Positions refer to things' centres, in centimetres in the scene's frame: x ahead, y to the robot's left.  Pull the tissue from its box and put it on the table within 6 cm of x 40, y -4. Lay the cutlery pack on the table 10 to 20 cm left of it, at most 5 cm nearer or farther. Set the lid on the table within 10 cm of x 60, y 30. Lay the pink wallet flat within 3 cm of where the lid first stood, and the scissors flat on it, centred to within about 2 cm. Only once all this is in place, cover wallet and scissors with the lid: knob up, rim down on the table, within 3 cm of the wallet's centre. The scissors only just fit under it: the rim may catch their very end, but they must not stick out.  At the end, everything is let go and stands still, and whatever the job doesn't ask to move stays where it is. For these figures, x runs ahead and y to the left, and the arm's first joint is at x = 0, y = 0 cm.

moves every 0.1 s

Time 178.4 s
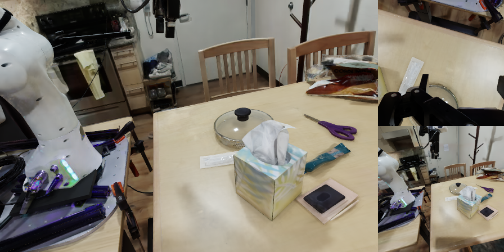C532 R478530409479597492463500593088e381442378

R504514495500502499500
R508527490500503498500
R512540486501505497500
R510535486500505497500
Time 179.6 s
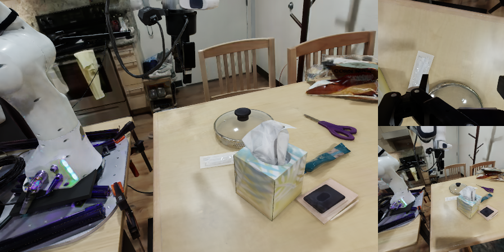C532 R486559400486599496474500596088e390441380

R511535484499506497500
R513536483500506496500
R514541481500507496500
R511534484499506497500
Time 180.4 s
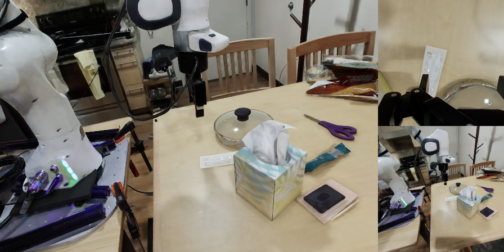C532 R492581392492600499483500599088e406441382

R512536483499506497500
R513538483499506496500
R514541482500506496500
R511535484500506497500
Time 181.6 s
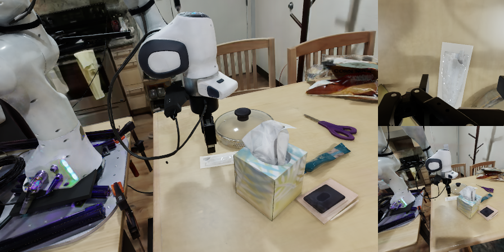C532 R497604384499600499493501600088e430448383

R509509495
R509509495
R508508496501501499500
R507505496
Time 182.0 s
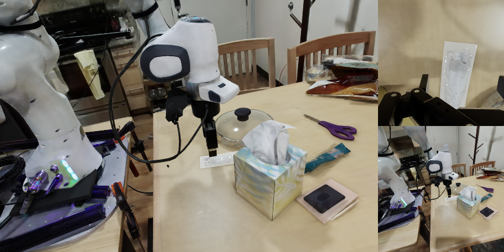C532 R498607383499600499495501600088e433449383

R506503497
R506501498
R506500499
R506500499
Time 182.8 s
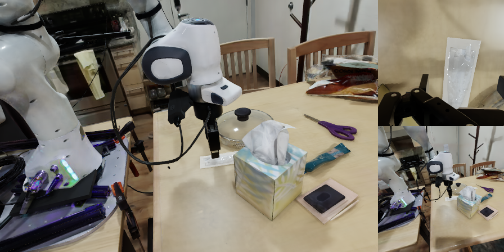C532 R500607382500600500495500600088e434449383

hold
hold
hold
hold
hold
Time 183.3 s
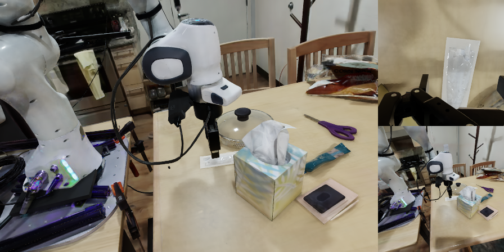C532 R500607382500600500495500600088e434450383

R502501501500501500478
R505503501500501500478
R507504501500501500481
R508506501500502500490
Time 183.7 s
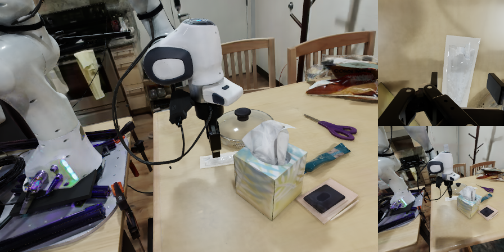C532 R501608382500600500495500600066e435450383

R509507501
R507506501
R507507502
R507507502499502500500
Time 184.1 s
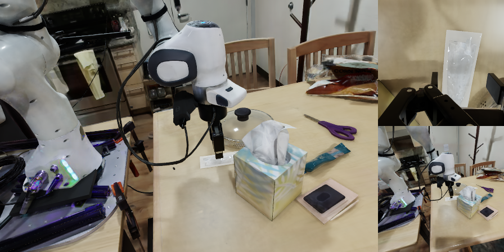C532 R503609382500600500496500600066e438451383

R508508502
R508508502499503500500
R508509502499503500500
R506507502500503500500
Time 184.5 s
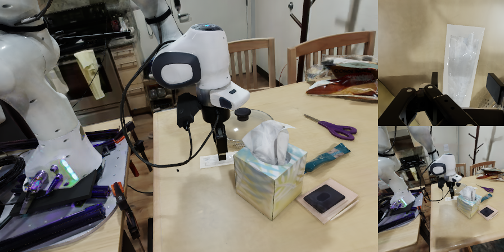C532 R505611382501600500496500600066e440453383

R505508503500503500500
R505509503
R504510502
R504511502
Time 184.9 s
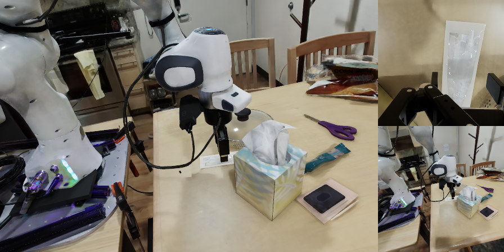C532 R506613383501600500497500600066e443455384

R504511501
R504509501
R503509501
R502509501
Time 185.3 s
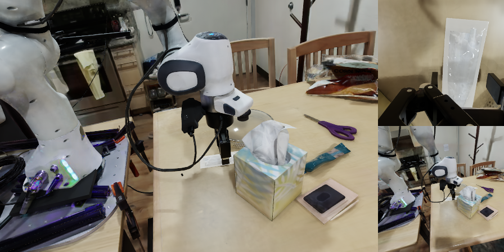C532 R507616383501600500497500600066e445456384

R502510501
R501511501
R501511501
R501509501
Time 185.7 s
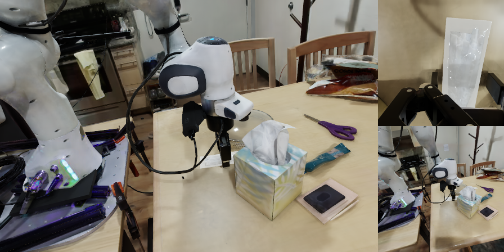C532 R507619383501600500497500600066e447458384

R501506501
R501503500
hold
hold
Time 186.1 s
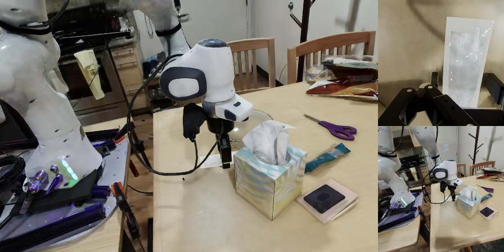C532 R507620383501600500498500600066e448459384

hold
R500501501499501500460
R500501501499501500460
R499501501499500500460
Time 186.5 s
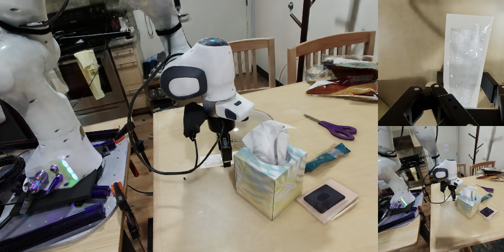C532 R508619383501600500499500600051e448459384

R497503501499500501460
R496504501499500501460
R496504501499499501460
R496504501499499501460
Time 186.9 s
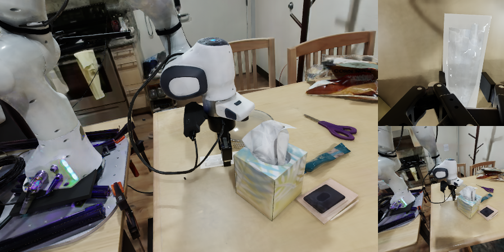C532 R508619383502600500499500600049e447458384

R496504501
R496504501
R496504501
R496504501
R496504501
R496504501
R496504501
R496504501
R496504501
R496504501
R496504501
R496504501
R496480501
R496457501
R495437500499496502490
R494422499499493501490
R490427500500491501490
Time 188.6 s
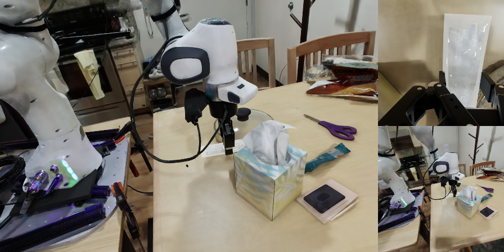C532 R511606385501600500496500600049e439453384

R484438502500490501490
R478454507499488501490
R475465511499488502490
R471473521499486502490
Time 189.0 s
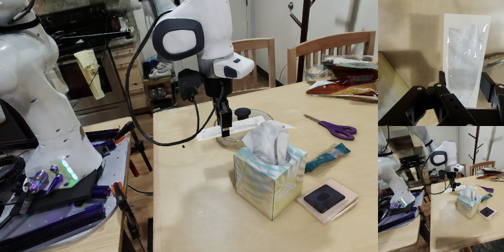C532 R508594388501600500488500599049e427446384

R469478529499484501490
R466483536499483501490
R465486538499482501490
R471488527499486501490
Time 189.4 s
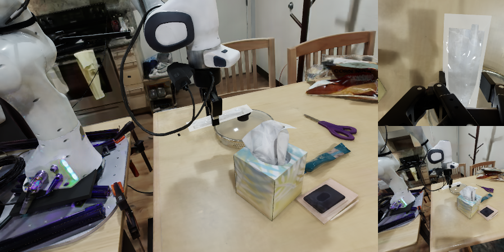C532 R501592400501600501475500597049e421444385

R472494524499486501490
R473499524499485500490
R473508526499483500490
R475515529499482499490
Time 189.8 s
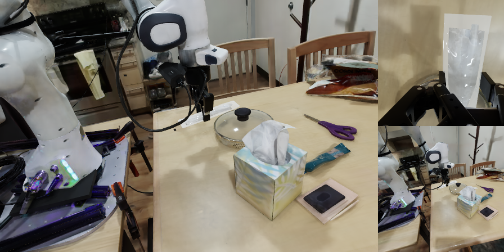C532 R494594409500600501463499593049e420444387

R479517524499484499490
R481522524499484499490
R483526524499484499490
R484526523500484499490
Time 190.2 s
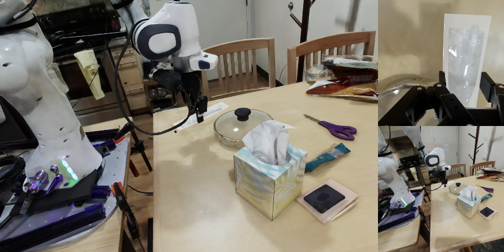C532 R488601418500600500451500587049e424446391

R486530521500484499490
R488530518500485499490
R492523511500488499490
R496522507500491500490
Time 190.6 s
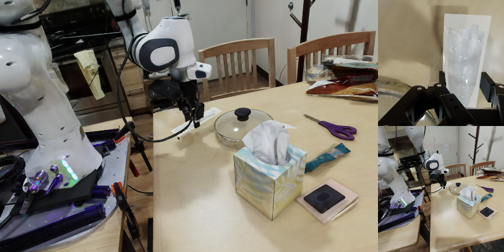C532 R484610424500600500441499581049e431449395

R499520504499493499490
R502518503499494499490
R504515502499495499490
R505513500499497499490
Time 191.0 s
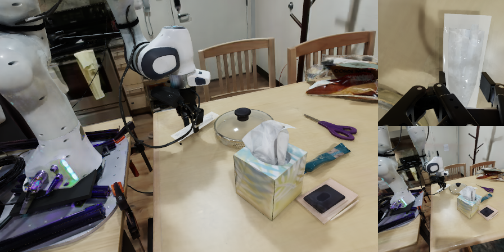C532 R483615425499600500438499578049e437453398

R506510498
R506509498
R506507498
R505504498
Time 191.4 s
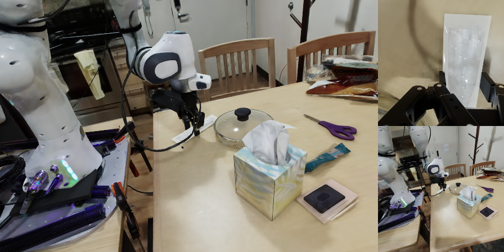C532 R483619426499600500437499578049e440455399

R505501498
R505500497499499499540
R504500497499499499540
R504500497499499499540
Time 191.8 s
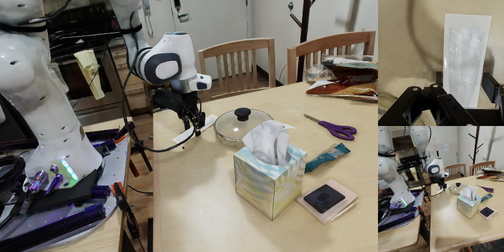C532 R483619425499600500437500578060e440455399

R504499498500499499532
R503498499500499499524
R501498500500499499515
R500498499500500500507
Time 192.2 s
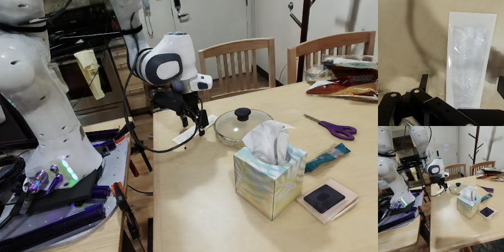C532 R484619425500600500436500577089e440456400

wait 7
R497498498
R494498497
R493498497
R493498497
R494498498
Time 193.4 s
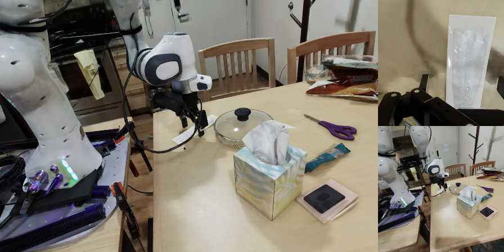C532 R484619424500600500436500577088e440455399

R495498498
R496498499
R497498499
R498498500
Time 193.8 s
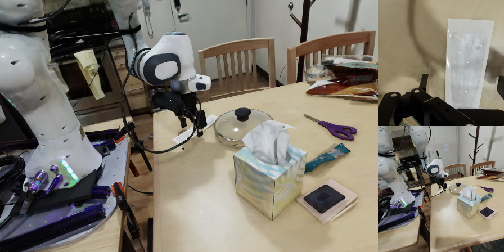C532 R483619424500600500436500577088e440455399

hold
hold
hold
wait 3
R501488499
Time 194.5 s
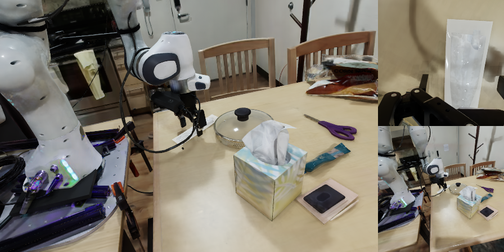C532 R482618424500600500436500577088e438454398

R502475497500502500500
R504467491500505500500
R505464485499508501500
R510462474498511501500
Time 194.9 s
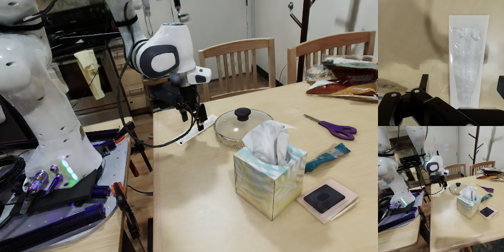C532 R485611423502600501442500581088e433450395

R514462465498513501500
R519459456499517502500
R523457448499520502500
R526455444499522502500
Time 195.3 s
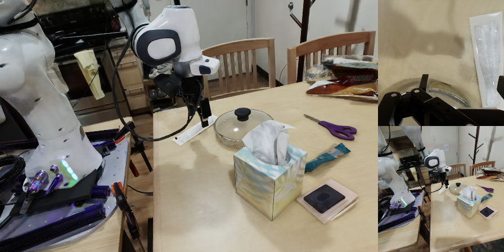C532 R492600410502600500459501591088e424445389

R529454443500522502500
R531454445500523502500
R532455447500523502500
R529462453500521503500
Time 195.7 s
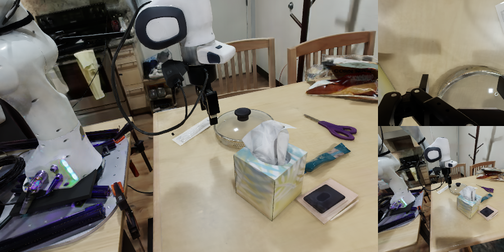C532 R501587393503600500481501598088e416443383

R527468459500519503500
R525474462500517503500
R518483474500512503500
R518485473500512503500
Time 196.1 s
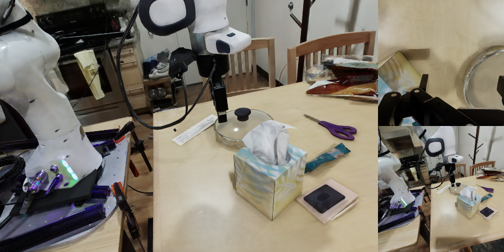C532 R508579382503600500498500600088e413442381

R519485471500513503500
R522483465500515504500
R519487472500511504500
R520487470500511504500
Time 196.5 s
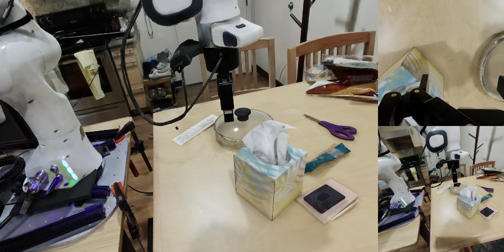C532 R513574373503600499511500599088e414442379

R522488469500513504500
R524488466501514504500
R521491471501511504500
R520492474501510504500
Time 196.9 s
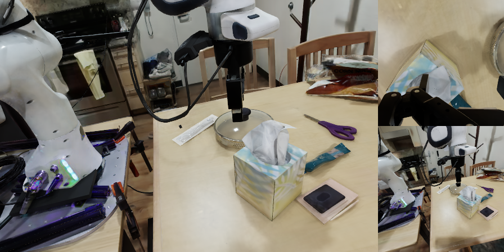C532 R518569364503600500523500597088e415443378

R518494478500509504500
R516495480500508504500
R514496482500507504500
R512497484500506504500
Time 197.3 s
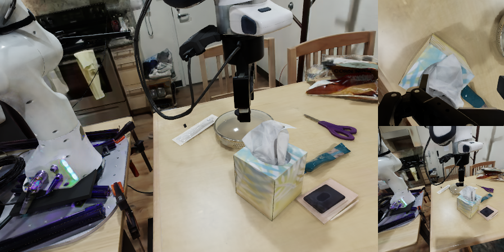C532 R521567359503600499530500595088e417443377

R511498486501505503500
R510499488501505503500
R509500489501504504500
R508500489500504504500
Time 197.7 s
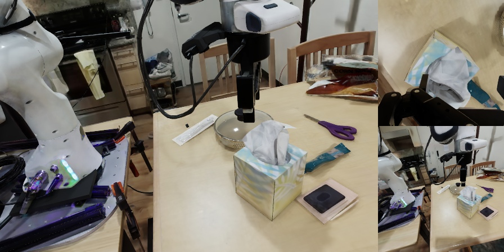C532 R523565356504600499535499594088e419443377

R509499489500504504500
R507500491500503504500
R506501493500502504500
R504503495500501504500
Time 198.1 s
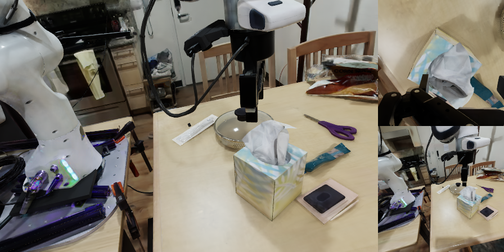C532 R524565355503600499537500593088e419444377

R503503495500501504500
R503503496500501504500
R503503496500500503500
R504502496
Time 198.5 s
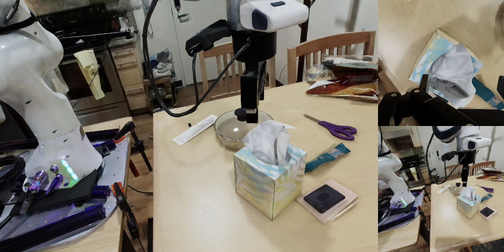C532 R525565354502600499538500593088e421444377

R503502498
R502501500
hold
hold
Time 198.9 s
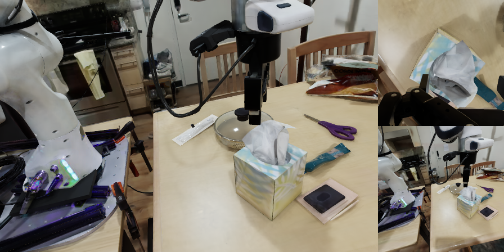C532 R526566354500600499538501593088e423445377

hold
hold
hold
hold
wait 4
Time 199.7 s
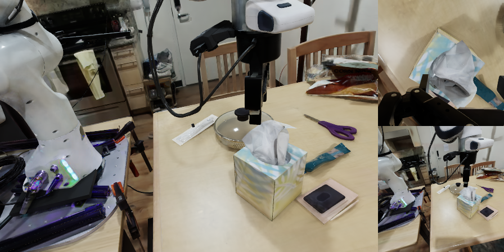C532 R526566354500600499537501593088e423445377

hold
hold
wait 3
R498501500
R498501500
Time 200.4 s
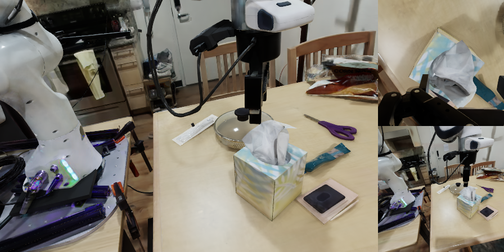C532 R526565354500600499537501593088e422444377

hold
hold
hold
hold
hold
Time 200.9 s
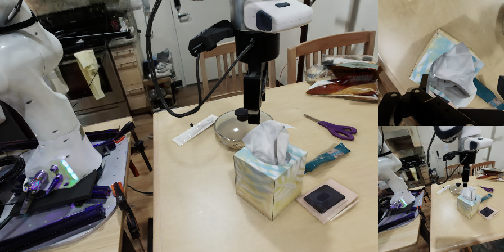C532 R525565354500600499537501593088e422444377

R500503500500500500488
R499506500501500500488
R499509501501500500491
R500511500
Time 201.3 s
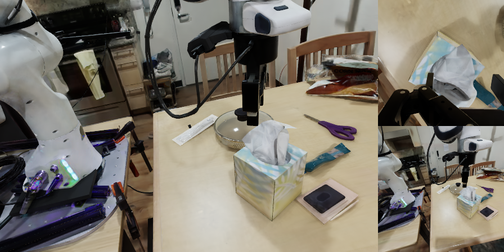C532 R524566354500600500537500593076e422444377

R501512500
R503511499
R504512499499499499500
R505513498
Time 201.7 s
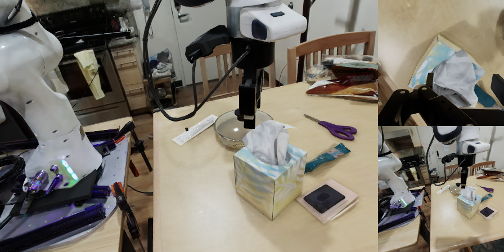C532 R523568355499600500536500593076e422444377

R506515498
R506516499
R506516499
R507514499
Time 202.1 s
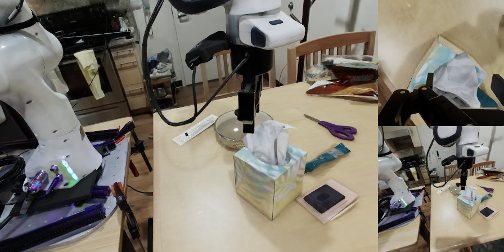C532 R522571355499600500536500593076e423445377

R507514499
R507514499
R507515500
R507516500
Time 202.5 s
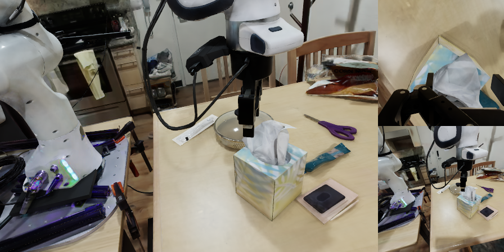C532 R522573354499600500536500593076e424445376

R507516500
R508514500
R508514500
R508514500
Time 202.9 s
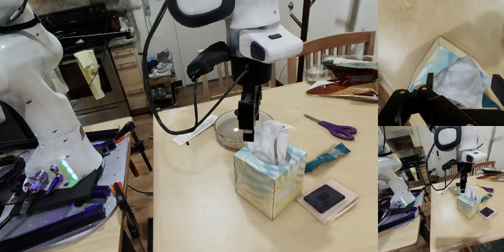C532 R522576354499600500536501593076e426446376

R508515500
R507516500
R507517500
R507515501
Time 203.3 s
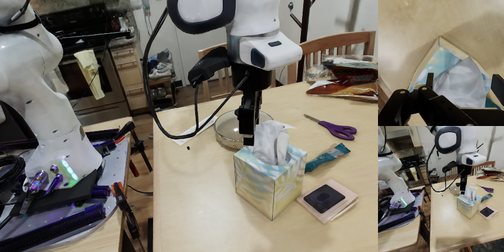C532 R522579354499600500536501593076e428446376

R507511501
R508508501
R508506501
R508506501
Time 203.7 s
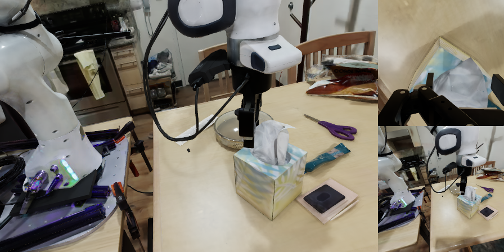C532 R522580354499600500536501593076e428447376

R508506501
R506506501
R505504501
R504502501
